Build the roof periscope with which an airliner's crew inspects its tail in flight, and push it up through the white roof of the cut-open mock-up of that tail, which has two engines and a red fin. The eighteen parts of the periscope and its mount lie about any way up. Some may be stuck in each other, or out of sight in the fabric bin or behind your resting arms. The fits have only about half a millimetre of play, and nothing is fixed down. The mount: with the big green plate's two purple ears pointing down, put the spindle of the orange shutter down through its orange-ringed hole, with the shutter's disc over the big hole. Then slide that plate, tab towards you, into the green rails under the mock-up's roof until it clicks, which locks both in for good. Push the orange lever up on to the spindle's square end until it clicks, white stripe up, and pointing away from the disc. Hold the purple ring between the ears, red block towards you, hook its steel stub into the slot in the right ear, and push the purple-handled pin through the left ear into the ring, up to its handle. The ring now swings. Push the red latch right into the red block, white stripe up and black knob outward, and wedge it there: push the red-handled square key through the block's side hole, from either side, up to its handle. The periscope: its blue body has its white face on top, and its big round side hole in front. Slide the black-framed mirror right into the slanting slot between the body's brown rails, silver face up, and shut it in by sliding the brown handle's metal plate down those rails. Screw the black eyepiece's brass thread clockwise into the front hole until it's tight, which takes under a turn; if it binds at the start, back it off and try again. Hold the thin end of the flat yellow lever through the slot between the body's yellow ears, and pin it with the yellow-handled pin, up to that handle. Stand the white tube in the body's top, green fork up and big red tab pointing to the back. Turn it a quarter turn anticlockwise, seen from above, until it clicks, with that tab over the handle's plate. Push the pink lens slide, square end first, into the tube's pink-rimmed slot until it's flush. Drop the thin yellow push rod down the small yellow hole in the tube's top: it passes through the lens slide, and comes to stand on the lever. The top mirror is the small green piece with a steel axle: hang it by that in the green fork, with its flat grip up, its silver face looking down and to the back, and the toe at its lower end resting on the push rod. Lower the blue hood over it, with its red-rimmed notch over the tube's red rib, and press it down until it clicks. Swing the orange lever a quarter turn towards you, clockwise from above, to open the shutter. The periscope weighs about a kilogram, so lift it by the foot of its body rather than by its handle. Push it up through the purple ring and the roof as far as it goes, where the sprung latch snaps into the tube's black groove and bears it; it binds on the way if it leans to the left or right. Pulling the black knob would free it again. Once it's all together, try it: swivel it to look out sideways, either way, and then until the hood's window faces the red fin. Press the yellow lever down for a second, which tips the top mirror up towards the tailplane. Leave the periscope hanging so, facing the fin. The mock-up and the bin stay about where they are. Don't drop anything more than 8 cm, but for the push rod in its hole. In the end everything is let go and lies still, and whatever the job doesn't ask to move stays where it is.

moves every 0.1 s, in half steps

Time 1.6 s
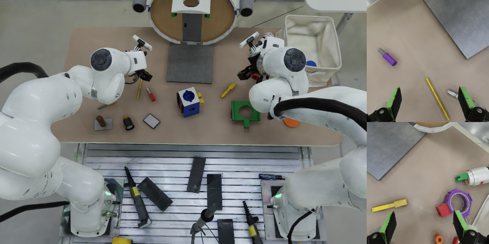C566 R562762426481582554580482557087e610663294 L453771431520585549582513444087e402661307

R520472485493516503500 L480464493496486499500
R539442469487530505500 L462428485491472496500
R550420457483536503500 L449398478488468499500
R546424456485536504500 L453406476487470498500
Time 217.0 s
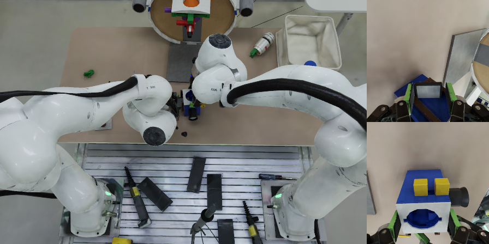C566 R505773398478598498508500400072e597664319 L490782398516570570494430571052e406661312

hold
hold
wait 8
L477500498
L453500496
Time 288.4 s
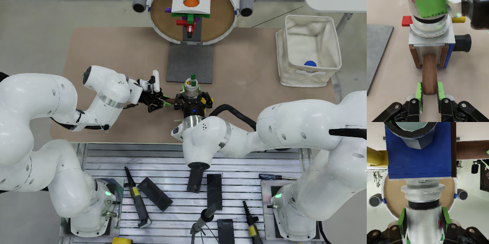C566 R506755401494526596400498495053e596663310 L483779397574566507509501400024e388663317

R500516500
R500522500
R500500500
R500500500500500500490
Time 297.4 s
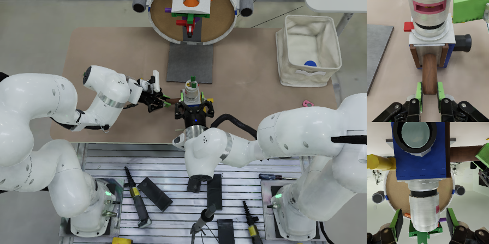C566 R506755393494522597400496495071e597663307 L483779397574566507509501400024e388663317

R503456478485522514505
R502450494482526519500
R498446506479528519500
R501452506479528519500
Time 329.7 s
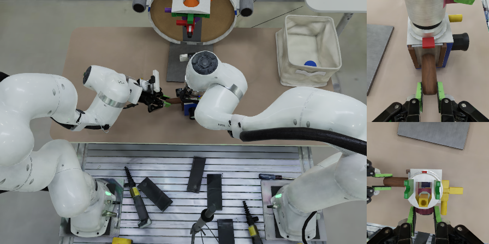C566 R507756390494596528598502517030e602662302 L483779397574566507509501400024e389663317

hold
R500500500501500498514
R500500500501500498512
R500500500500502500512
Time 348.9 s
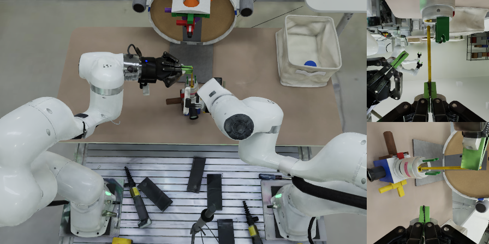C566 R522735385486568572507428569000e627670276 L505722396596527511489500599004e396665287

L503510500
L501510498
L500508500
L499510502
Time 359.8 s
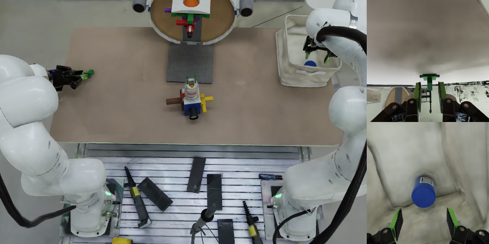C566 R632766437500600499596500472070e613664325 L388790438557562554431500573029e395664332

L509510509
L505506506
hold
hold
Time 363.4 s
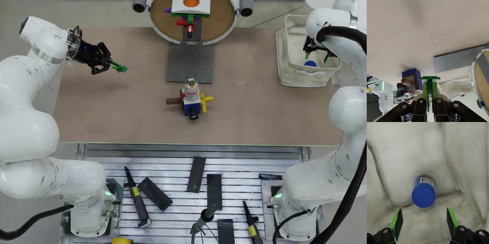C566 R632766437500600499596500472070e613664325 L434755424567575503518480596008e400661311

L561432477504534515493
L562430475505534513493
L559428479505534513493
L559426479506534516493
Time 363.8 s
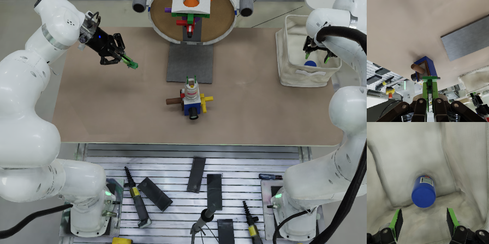C566 R632766437500600499596500472070e613664325 L448741420558581491544479587008e402661309

L561426477507534517493
L561428477507534517493
L561440477506532516493
L562446478506532516493
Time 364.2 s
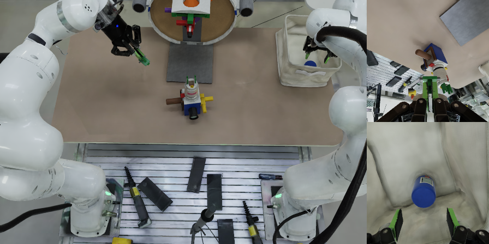C566 R632766437500600499596500472070e613664325 L462728415545588482566480572008e404661310

L560456481508530516493
L556462481508528516493
L535476486506520512493
L538482485506520512493
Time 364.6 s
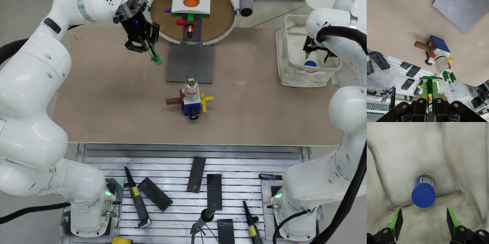C566 R632766437500600499596500472070e613664325 L473721411533592480581483557008e406661313

L547486482510524514493
L543486484508518513493
L542496486508516513493
L540508485510522514493
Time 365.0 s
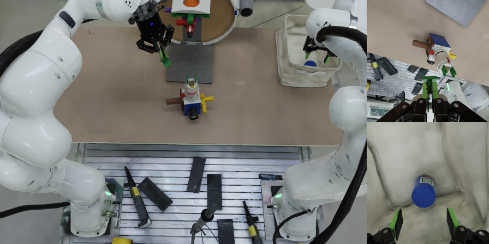C566 R632766437500600499596500472070e613664325 L481720409524595481588487545008e408661316

L546506481508520513493
L545508485511516513493
L537516489512520514493
L547516482511518513493
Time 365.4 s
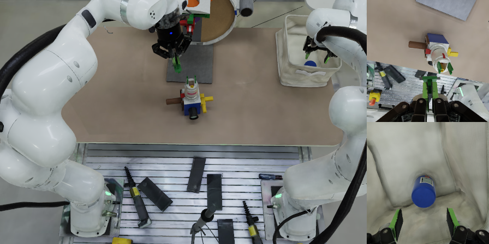C566 R632766437500600499596500472070e613664325 L494723403511598486596493527008e412662318

L546516484509516511493
L528512495510514510493
L533512489510514510493
L530510489509510509493
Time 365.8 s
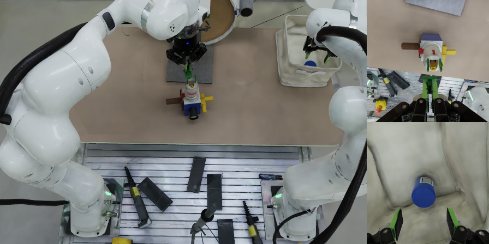C566 R632766437500600499596500472070e613664325 L502727400503600491599498516008e415663321

L511504498504506505493
L503508502
L500512500503500502493
L501514498
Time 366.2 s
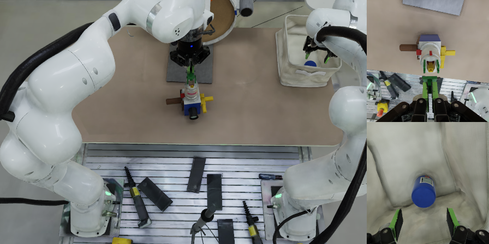C566 R632766437500600499596500472070e613664325 L504729400501600493599500514008e416663322

L503514500503502502493
L500510500
L499512502
L500512500503502502493
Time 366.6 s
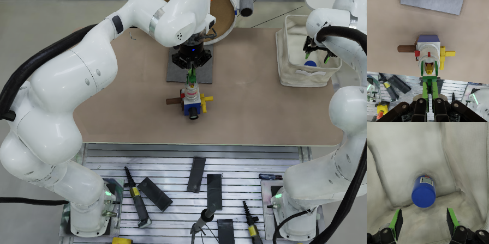C566 R632766437500600499596500472070e613664325 L505732400501600493599500512008e417663322

L499506502
hold
L496498502
L496498502
L496498502
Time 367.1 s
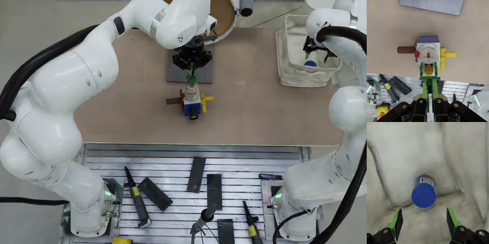C566 R632766437500600499596500472070e613664325 L505733400500600494599501512008e417663322

L496498502
L497498500
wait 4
L498504499
L498506499
L500510500
L502508501
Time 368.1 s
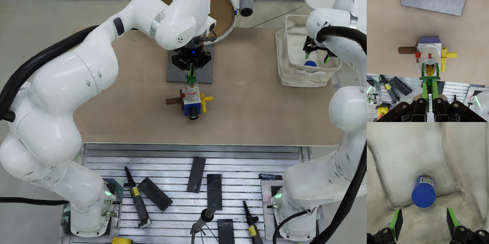C566 R632766437500600499596500472070e613664325 L504734400500600494599501512008e416663321

L502510501
L502508501
L502510501
L502510501
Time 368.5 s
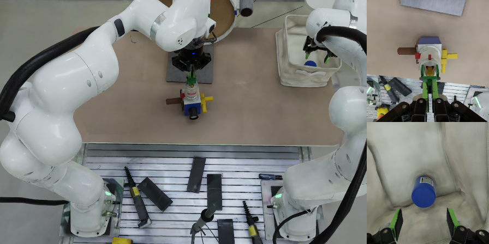C566 R632766437500600499596500472070e613664325 L504735400500600494599501512008e416663321

L502510501
L502510501
L502510501
L502510501
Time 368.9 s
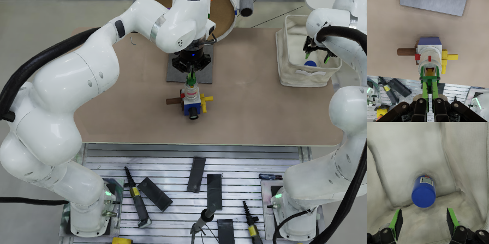C566 R632766437500600499596500472070e613664325 L504737400500600494599501512008e416663321

L502508501
hold
hold
hold
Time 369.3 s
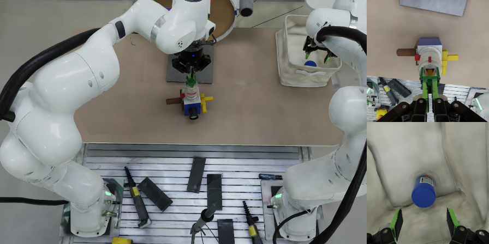C566 R632766437500600499596500472070e613664325 L504738400500600495599501512008e416663322

L502500501500498497514
L502500501498498499512
L500500500500500500511
hold
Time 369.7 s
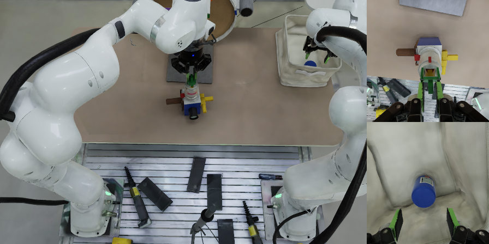C566 R632766437500600499596500472070e613664325 L504738400500600494599501512020e416663322

hold
hold
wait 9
R499520502
R496542502
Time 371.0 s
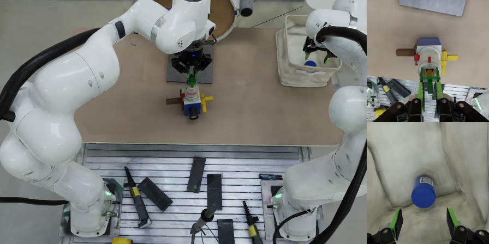C566 R632768437500600499596500472070e613664326 L505738400500600495599501512019e416663322

R497554505
R498546506502498501500
R499530504
R499514502
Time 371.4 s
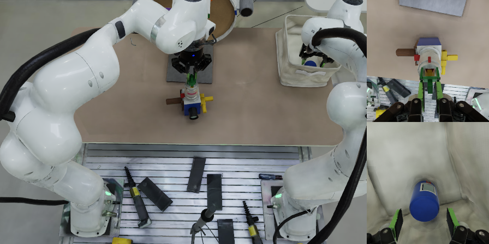C566 R632776437500600500596500473070e612665329 L505738400500600495599501512019e416663322

R499514502
R499516502
R499520504
R499516504
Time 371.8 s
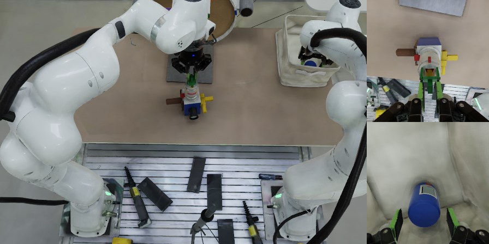C566 R632779437500600500596500473070e612666330 L505738400500600495599501512019e416663322

R499512504
R499514502
R499518502
R500512503
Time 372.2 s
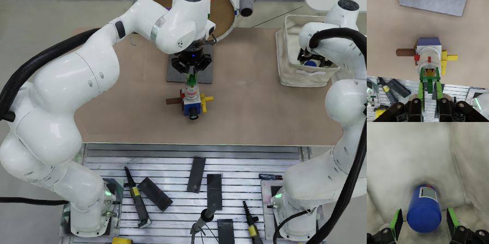C566 R632781437500600500596500473070e612666331 L505738400500600495599501512019e416663322

R499504504
hold
hold
hold
R499500502500498500460
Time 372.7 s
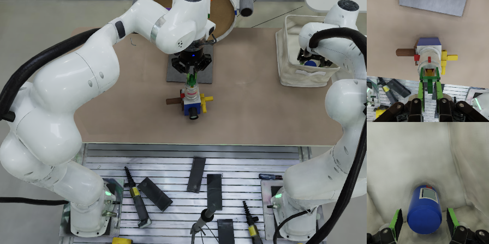C566 R632782437500600500596500473070e612666331 L505738400500600495599501512019e416663322

R499500502500500500460
R500500500500500500460
R500500500500500500460
R500500500500500500460
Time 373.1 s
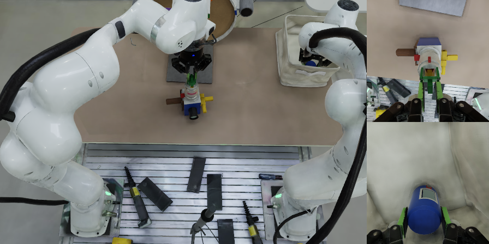C566 R632781438500600500596500473052e612666331 L505738400500600495599501512019e416663322

R500500500500500500460
R500500500500500500460
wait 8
L500478500
L499454502
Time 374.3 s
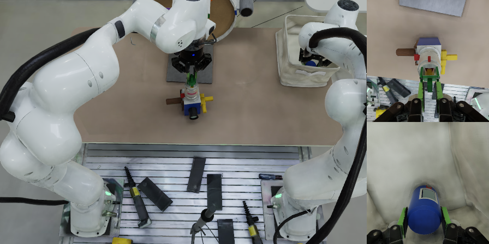C566 R632781438500600500596500473052e612666331 L505735400500600495599500512019e416663321

L490446500496510495527
L483460500492522487527
R500478500 L478488499490528480524
R500454500 L477498498490530480514
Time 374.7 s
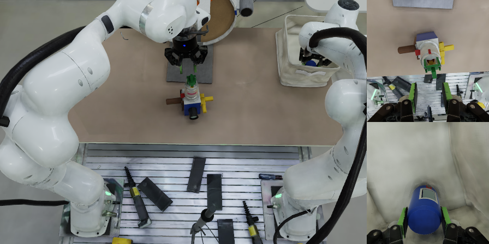C566 R631779438500600500596501473052e612666331 L501728400509599489600491497045e414662319

R501428498 L480506493491528481505
R502424494 L483506496491524481500
R502438497 L487506498493518485500
R501440498 L487504498495518487500
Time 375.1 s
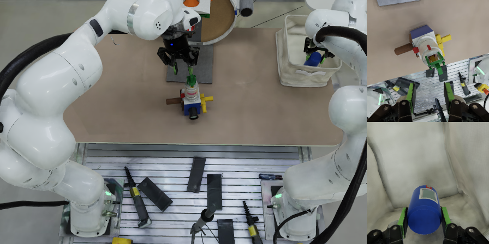C566 R632765438499600500596501473052e613664325 L498730399518597481596479481047e412662317

R501434498 L488504496498518486500
R500424497 L485504497497518483500
R501448496 L488504499498512489500
R498452496 L490504500498512489500
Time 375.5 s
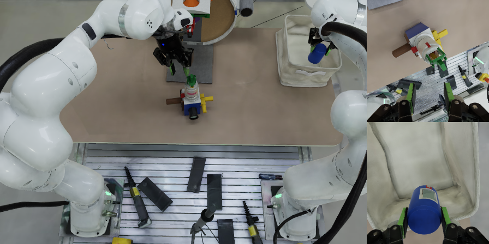C566 R631753438499600500596501473052e613663322 L496730398524594477591470471047e410662316

R495444497 L491504499500516486500
R491420496500498497490 L484506498501518481500
R495446494 L487504498501512488500
R473472490498496499490 L490504497502510487500
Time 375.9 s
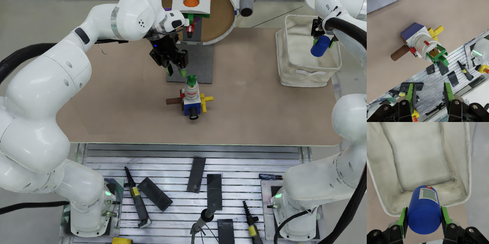C566 R629742437500600500597500475052e612663319 L493731398531592475584461462047e408661314

R452478485500492500490 L491502499504514483500
R435462478500490500490 L484506498504516481500
R464472482 L490504497503510490500
R467490484500494497490 L493504500504508488500
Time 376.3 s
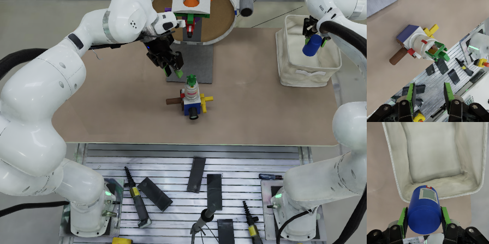C566 R620736434499600500598501480052e612662316 L491732397537589474577455455047e406661311

R452496485501490498490 L491504499506512482500
R427486478501488498490 L482506497506514477500
R457486481 L488504499505508486500
R461490482500494500490 L493502500506508487500
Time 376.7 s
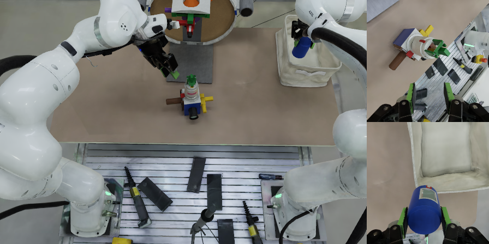C566 R608735431500600500599500486052e611662312 L488733397546585474567448447047e404661308

R450490484501492498490 L492502497507510483500
R426484477501490498490 L485506497508510479500
R454488482501494498490 L490506497505508486500
R464492484500494500490 L494502498506508487500
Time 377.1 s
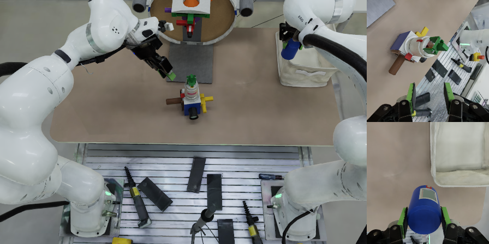C566 R597732427500600500600500493052e610662309 L486733397554580475556444440047e402661305

R453492484500492500490 L493502500509510484500
R427484475500488500490 L486506500511510478500
R452488481501494498490 L490504497506506485500
R460490484500494500490 L494502498508506486500
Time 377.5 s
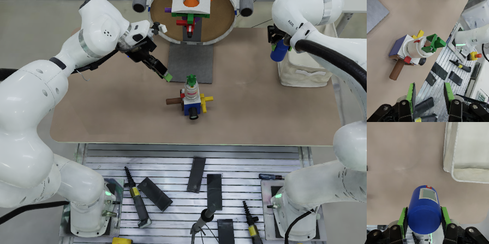C566 R586730424500600500600500500052e609662307 L484734397562575476546441433047e400662303

R450490484500492500490 L493502500512508484500
R429484476501488498490 L485506497512508479500
R456488483501494498490 L490504497508506486500
R462490485500494500490 L493502500508506489500
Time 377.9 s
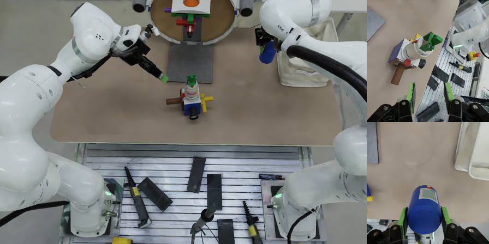C566 R574728420500600500600500507052e609662306 L482735396569569478536442427047e397662300

R450490484500492500490 L493502500513508485500
R427484478501490498490 L487504498514506480500
R454488485500494497490 L490504497509504487500
R462490488498494499490 L494502498511504488500
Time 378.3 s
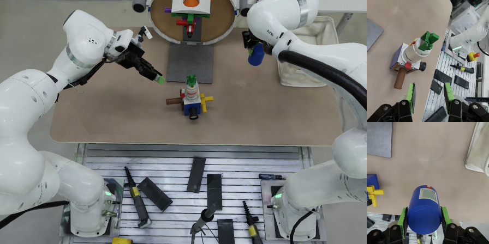C566 R563726417500600500599500513052e607662306 L480735396575564481527445421047e395663298

R450490487500492500490 L492502501513506485500
R427484478500488500490 L484506498516504482500
R454488485501494498490 L490504497511502488500
R459490488500494500490 L494500498513502489500
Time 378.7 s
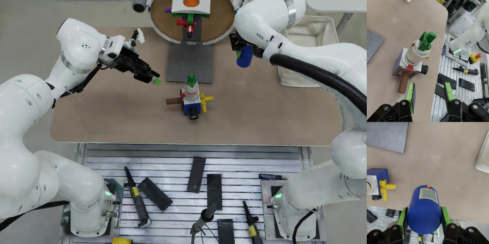C566 R552724414500600500598500520052e606662308 L477736396580558485519451415047e393663296

R449490486500492500490 L493500500518504486500
R427486478500488500490 L486504500520502482500
R455488488501494498490 L491504496511500488500
R460490491501494498490 L494502498513500489500
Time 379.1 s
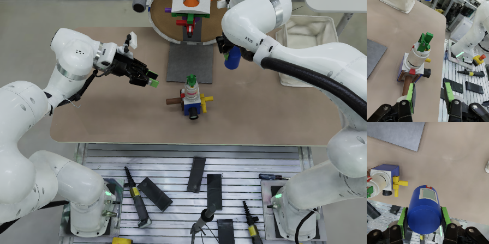C566 R541722410500600500597500526052e604662310 L475737395585551490514459410047e390664292

R449488486500492500490 L493502503518500488500
R429484476498490499490 L487506501520498485500
R456490486498494499490 L492502497514500490500
R458490490501494498490 L493500500514500490500
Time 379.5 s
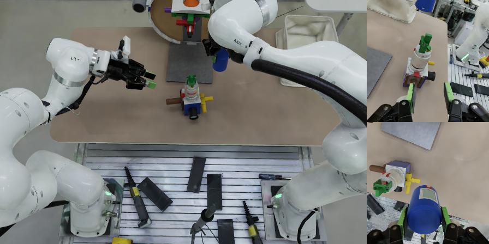C566 R530720407500600499595500532052e601663313 L473737395589545496511469406047e388666289

R448488487501492498490 L492500501518498488500
R427484478501488498490 L487504498520496485500
R457490489501494498490 L492504494514498490500
R464490492501494498490 L496500499513498492500
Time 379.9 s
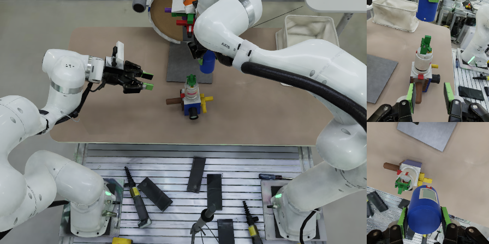C566 R518718404500600500592500538052e598663317 L471738395592538502511479403047e386667286

R459488488501492498490 L495500504514498490500
R447488485501492498490 L493502500514498490500
R463492491501496498490 L492502497513498492500
R475492494500496500490 L496498502509498494500
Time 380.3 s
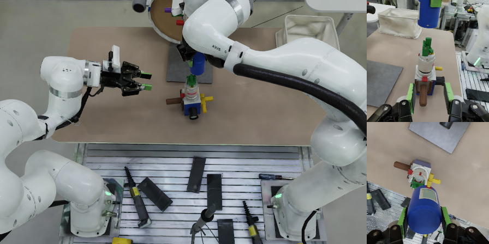C566 R510716401500600500590500543052e595664320 L469738395594533507512488401047e384668284

R486492495 L497500500505500496500
R490502497 L497502500508500496500
R494512498 L496500499510500493500
R490514497 L493502500510498493500
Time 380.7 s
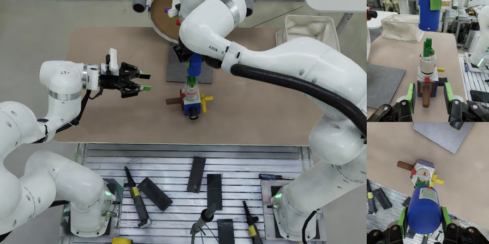C566 R507717400500600499590500544052e594665321 L468739395595529509512493401047e383668284

R491512499503498500490 L496500499510498493500
R493508500 L497498500509498494500
R493510500 L496500499509500494500
R493510500 L494500501509500494500
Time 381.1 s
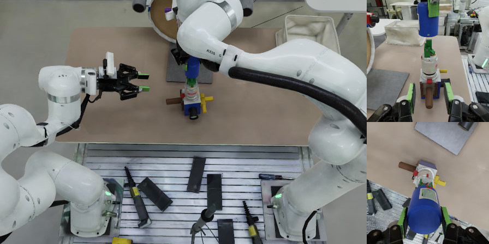C566 R505719399500600500589500545052e593665321 L467739395596524512513499401047e382669283

R496506499 L497498500505500496500
hold
hold
hold
hold
